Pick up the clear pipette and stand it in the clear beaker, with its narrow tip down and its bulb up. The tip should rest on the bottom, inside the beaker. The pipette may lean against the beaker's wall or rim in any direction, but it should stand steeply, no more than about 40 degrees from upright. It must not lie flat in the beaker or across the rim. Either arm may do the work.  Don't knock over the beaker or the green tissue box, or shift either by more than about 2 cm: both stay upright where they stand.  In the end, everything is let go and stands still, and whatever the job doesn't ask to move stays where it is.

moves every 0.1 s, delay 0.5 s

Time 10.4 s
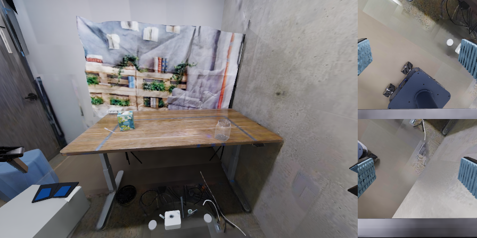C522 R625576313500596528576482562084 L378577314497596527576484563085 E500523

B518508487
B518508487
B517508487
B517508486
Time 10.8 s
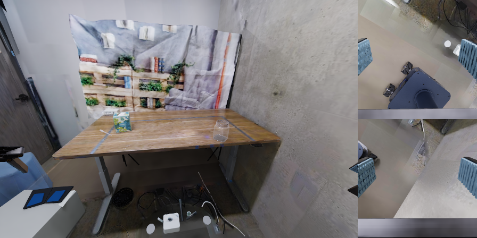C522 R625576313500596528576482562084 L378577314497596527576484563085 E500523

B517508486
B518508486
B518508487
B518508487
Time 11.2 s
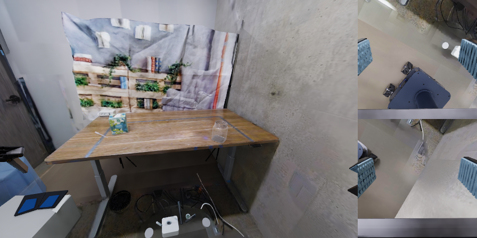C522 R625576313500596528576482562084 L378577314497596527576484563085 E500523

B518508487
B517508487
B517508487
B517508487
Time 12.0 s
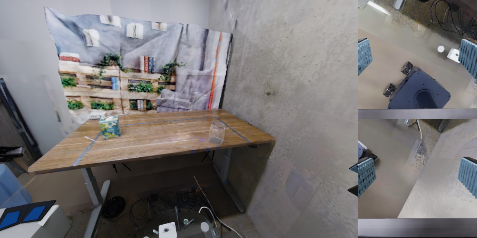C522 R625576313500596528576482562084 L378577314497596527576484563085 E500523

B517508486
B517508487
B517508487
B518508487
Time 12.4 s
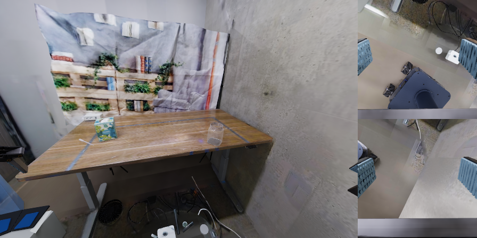C522 R625576313500596528576482562084 L378577314497596527576484563085 E500523

B518508487
B518508486
B518508486
B517508486
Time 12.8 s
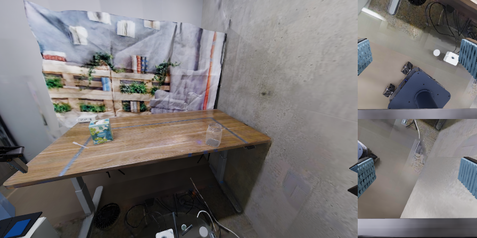C522 R625576313500596528576482562084 L378577314497596527576484563085 E500523

B517508487
B517508487
B517508487
B517509487
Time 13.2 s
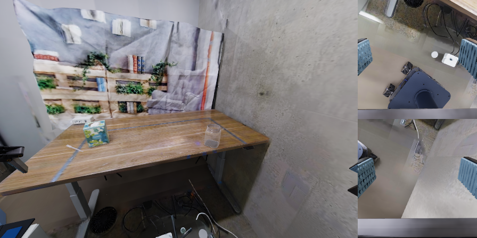C522 R625576313500596528576482562084 L378577314497596527576484563085 E500523

B518509487
B518509487
B518508486
B518508486
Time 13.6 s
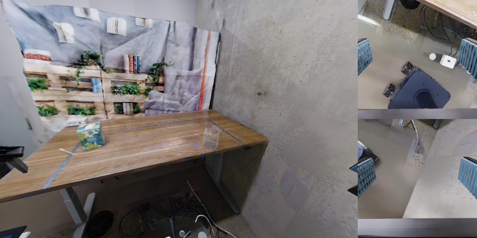C522 R625576313500596528576482562084 L378577314497596527576484563085 E500523

B517508486
B517508487
B517508487
B517508487
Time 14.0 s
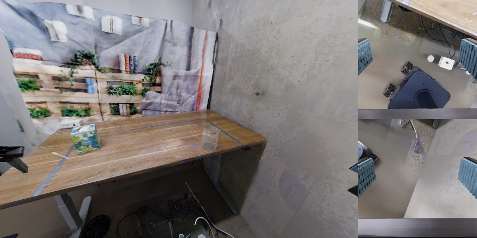C522 R625576313500596528576482562084 L378577314497596527576484563085 E500523

B517508487
B517508487
B517508487
B518508486
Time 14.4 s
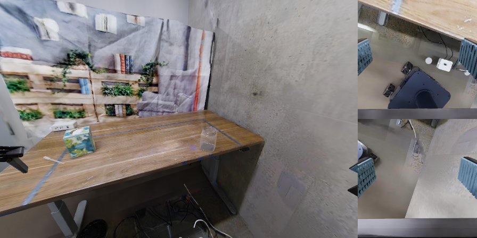C522 R625576313500596528576482562084 L378577314497596527576484563085 E500523

B518509486
B518509486
B518508487
B517508487
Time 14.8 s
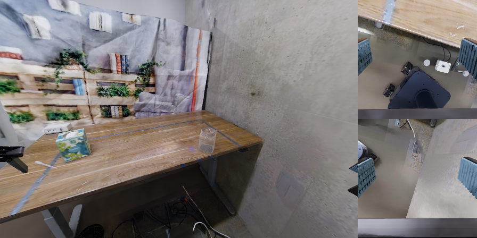C522 R625576313500596528576482562084 L378577314497596527576484563085 E500523

B517508487
B517508487
B517508487
B518508487
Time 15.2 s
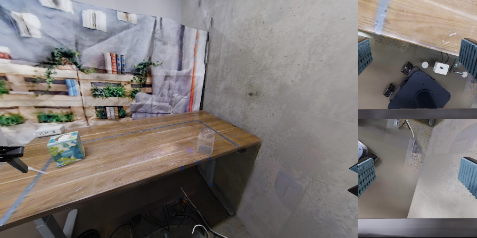C522 R625576313500596528576482562084 L378577314497596527576484563085 E500523

B518508486
B518507486
B518507487
B518507487
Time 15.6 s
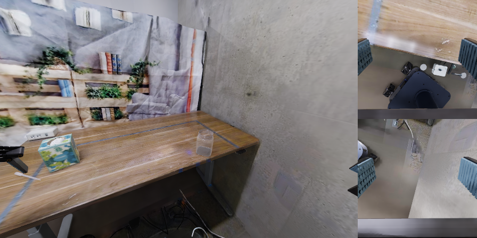C522 R625576313500596528576482562084 L378577314497596527576484563085 E500523

B518507487
B518507487
B518506487
B518506487
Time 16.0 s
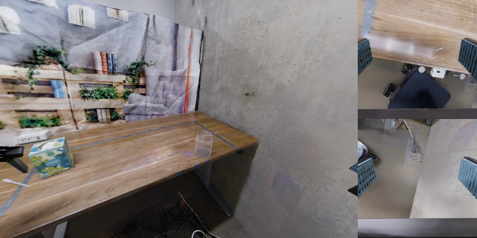C522 R625576313500596528576482562084 L378577314497596527576484563085 E500523

B518506486
B518506486
B518507486
B518507486
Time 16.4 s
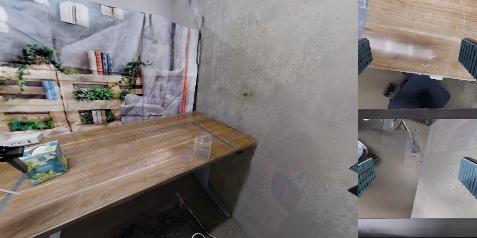C522 R625576313500596528576482562084 L378577314497596527576484563085 E500523

B518507487
B518506487
B518506487
B514504490
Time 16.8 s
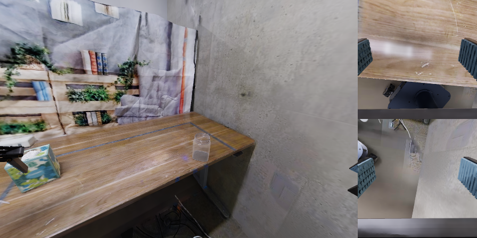C522 R625576313500596528576482562084 L378577314497596527576484563085 E500523

B509503494
hold
hold
hold
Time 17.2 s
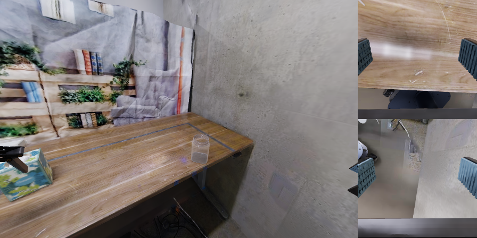C522 R625576313500596528576482562084 L378577314497596527576484563085 E500523

hold
hold
E638537
E638537
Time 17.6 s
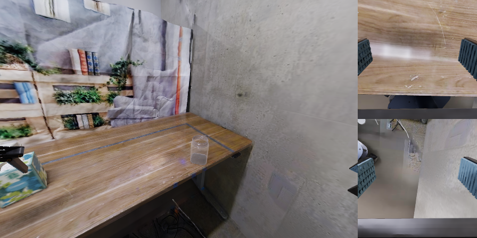C522 R625576313500596528576482562084 L378577314497596527576484563085 E501523

E596516
E529501
hold
hold
L494496509500497498460
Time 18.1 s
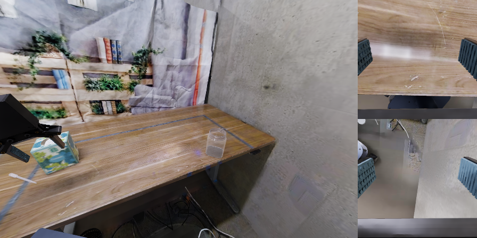C528 R641575277507596527590482540084 L402576342505596527590484540085 E511527

L487491519499494496460
L477487529498491493464
L470486534498489492484
L463488536498487492500
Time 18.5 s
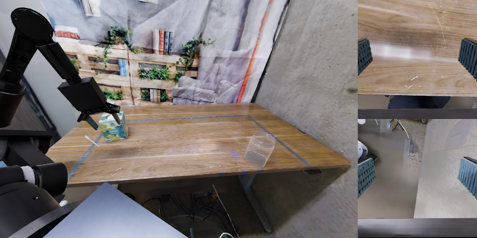C530 R646575246513596525596482520084 L427576361510596526597484520085 E527530

L458489536498486492505
L454493534497486493500
L452496531496486494500
L450501527495485495500
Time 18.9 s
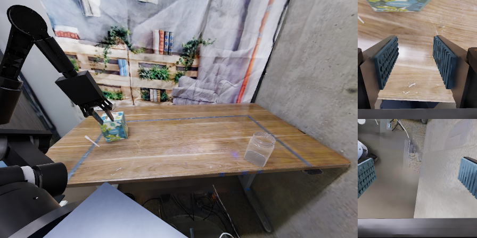C530 R646575246513596525596482520084 L420571370515596525593478529037 E527530

L449505524495485495500
L449512520493485496500
L448517516491485498500
L454528511487487500500
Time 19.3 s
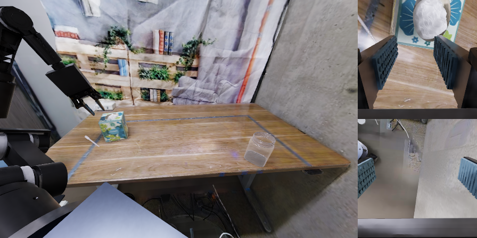C530 R646575246513596525596482520084 L402568385520595525582470548040 E527530

L460538506484489501500
L472543501483492502500
L483544498484495503500
L491537496487497502500
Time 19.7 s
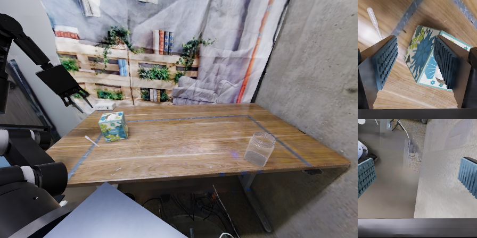C530 R646575246513596525596482520084 L380570395521595521568470567040 E527530

L495531495489498502500
L498517497494500501500
L499505499
L500500500
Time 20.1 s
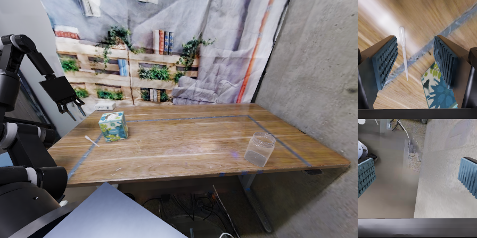C530 R646575246513596525596482520084 L365586397517598502557488581040 E528530

hold
hold
L503508496498499496486
L507515493495499493486
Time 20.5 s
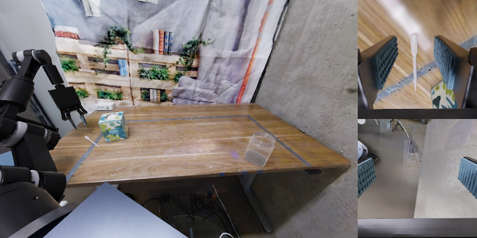C530 R646575246513596525596482520084 L363597395515598489556500583040 E528530

L509521491494499491489
L510523491493500490500
L508521492495500493500
L508518495497499496500
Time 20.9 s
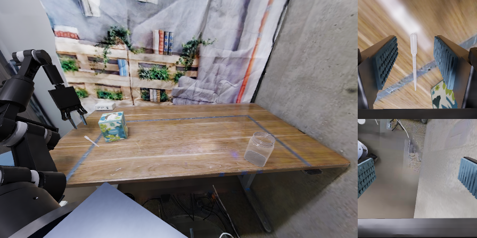C530 R646575246513596525596482520084 L364597395516598489556500583038 E528530

L505514496
L503510497
L501505498
hold
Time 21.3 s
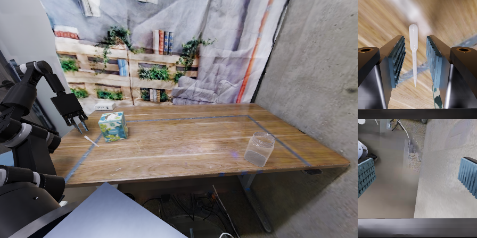C530 R646575246513596525596482520084 L367605392529594481555499583023 E528530

hold
hold
L499504500500500500482
L498507500500500500482
